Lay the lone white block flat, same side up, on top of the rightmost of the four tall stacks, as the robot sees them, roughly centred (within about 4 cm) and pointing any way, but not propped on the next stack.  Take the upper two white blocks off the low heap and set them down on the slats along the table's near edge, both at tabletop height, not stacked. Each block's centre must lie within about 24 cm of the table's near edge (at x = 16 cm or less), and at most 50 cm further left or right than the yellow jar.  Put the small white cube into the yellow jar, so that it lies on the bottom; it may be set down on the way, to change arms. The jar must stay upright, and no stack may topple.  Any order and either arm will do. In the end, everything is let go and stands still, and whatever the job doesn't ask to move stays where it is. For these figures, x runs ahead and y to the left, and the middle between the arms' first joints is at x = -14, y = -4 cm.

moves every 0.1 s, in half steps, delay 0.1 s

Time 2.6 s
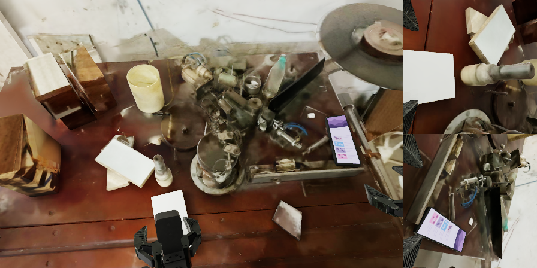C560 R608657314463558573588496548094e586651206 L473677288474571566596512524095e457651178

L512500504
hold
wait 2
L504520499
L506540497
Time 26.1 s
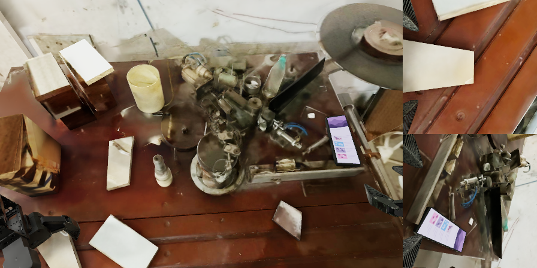C560 R608657314463558573588496548094e586651206 L405689266516597480423499436095e376587211

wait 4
R499500504e500500502
R496498514502500502500e501500506
R494496529505502505500e502500512
R490494545507502507500e503500521
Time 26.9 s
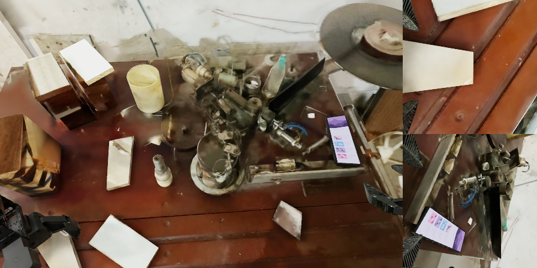C560 R608657315463557573588496547094e586651207 L405689266516597480423500436095e376587211

R484494556509502509500e504500527
R480492568509504509500e505500533
R477492578509506511500e507498539
R472488585510504514500e508496546
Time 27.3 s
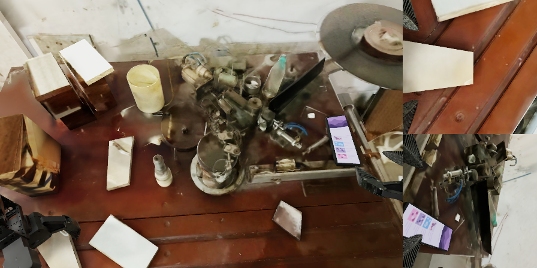C560 R605656327462550578590499544094e587651212 L405689266516597480423500436095e376587211

R471490591508506515500e509494550
R469490595506508515500e511492554
R464490596504508515500e510490556
R462494596502508514500e510486558
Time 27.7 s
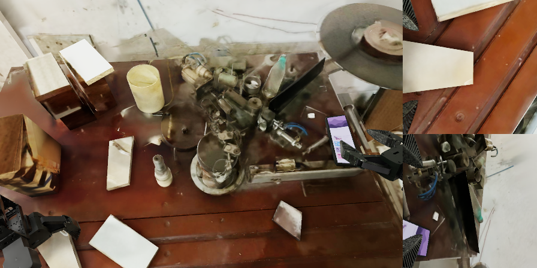C560 R599655346462542583592507538094e589649222 L405689266516597480423500436095e376587211

R461498593500510514500e510484560
R459502591496510514500e510480560
R460506585492510511500e511478562
R465510580489512509500e511474562
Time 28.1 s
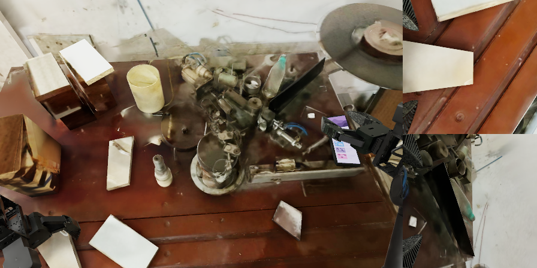C560 R592656364465539585594517530094e591646233 L405689266516597480423500436095e376587211

R466514570487512506500e510472560
R469518560485512504500e510470558
R474522553482514501500e510466556
R482526544480514497500e511464554
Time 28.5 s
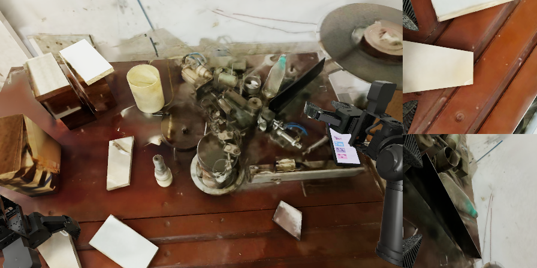C560 R585661378472547584595524518094e593641244 L405689266516597480423500436095e376587211

R489524533480512495500e511462550
R497526524479512493500e511462548
R506524515477514491500e510460546
R511522510477512489500e510460542
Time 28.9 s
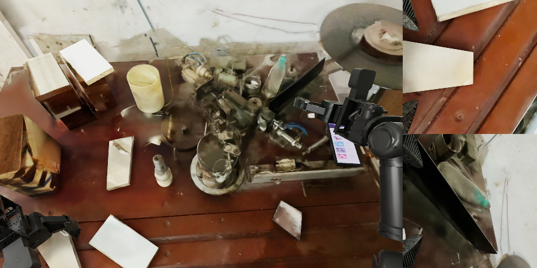C560 R584667383482561578597523504094e595634254 L405689266516597480423500436095e376587211

R518518502480512487500e511460538
R525514497480512485500e510464532
R529512492482510487500e508466529
R529506492484510488500e509468525
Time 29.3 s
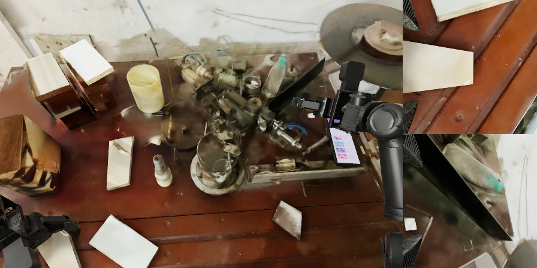C560 R587672383495573568599514493094e596627261 L405689266516597480423500436095e376587211

R532504488484510488500e507470521
R528502488488508488500e505474519
R528498490489508490500e506478513
R524500489491506493500e505480511
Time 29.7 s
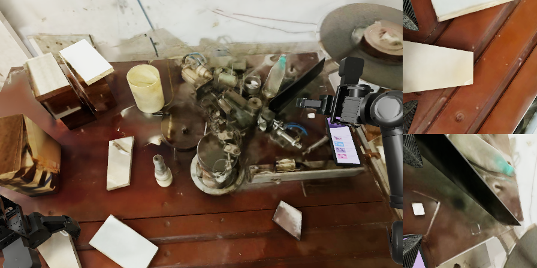C560 R593674380506580560599504485094e597621265 L405689266516597480423500436095e376587211

R519498495493504493500e505486509
R511498495497502495500e503492505
R504498499e502496502
hold
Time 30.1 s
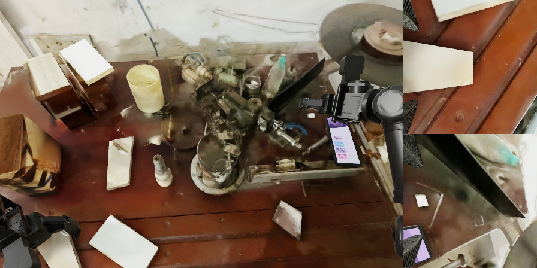C560 R596673379510582557598500482094e598619267 L405689266516597480423500436095e376587211

hold
hold
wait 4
R494530499500502500460
R490560501500504500460
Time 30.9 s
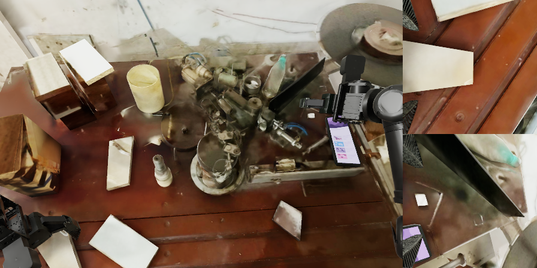C560 R596674379511582557598500482093e598619266 L405689266516597480423500436095e376587211

R486570496498502500465
R488556496498500502481
R496534499500500502495
R498526500
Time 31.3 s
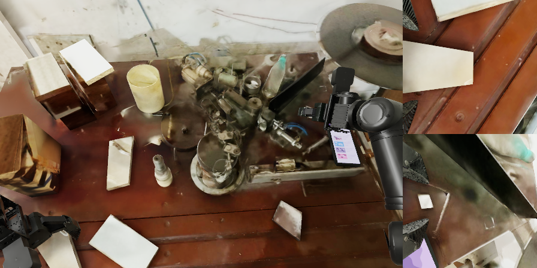C560 R595685379511582556598500480056e597622265 L405689266516597480423500436095e376587211

R496514499500500500460
R496506499500500500460
R494502499500500500460
R495508495498500500472
